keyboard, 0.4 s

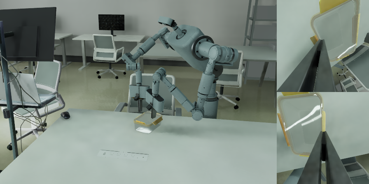R 13 763 1727, 4 99 -16, -82 12 56, 0. L 101 760 1615, -3 97 26, -54 -23 81, 0. Camera 879, 0 34 94, 100 0 0

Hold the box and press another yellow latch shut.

R> d47 f9 w10 i1 l1 L> d16 f1 l1
